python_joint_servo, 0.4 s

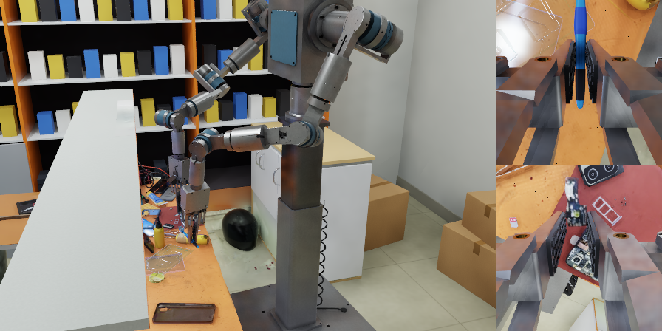R joints 143 -93 -144 -36 40 78 7, 436 -142 69, 0 0 -100, 41 -91 0, 19. L joints -114 -92 142 -60 -28 66 38, 464 121 83, 3 -25 -97, -99 -16 1, 9. Torso joints 302. Base. Camera 807 1512 863, -34 -87 -34, -93 37 0
right.servo_j([2.501, -1.616, -2.508, -0.620, 0.699, 1.369, 0.120])
right.gripper.move(0.019)
left.servo_j([-1.990, -1.603, 2.481, -1.044, -0.487, 1.147, 0.668])
left.gripper.move(0.009)
torso.move(0.302)
base.move(0.000, 0.000, 0.000)

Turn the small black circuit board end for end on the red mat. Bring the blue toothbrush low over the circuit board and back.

right.servo_j([2.500, -1.581, -2.518, -0.638, 0.722, 1.369, 0.017])
right.gripper.move(0.005)
left.servo_j([-1.975, -1.560, 2.459, -1.076, -0.496, 1.147, 0.671])
left.gripper.move(0.000)
base.move(0.000, 0.000, -0.001)
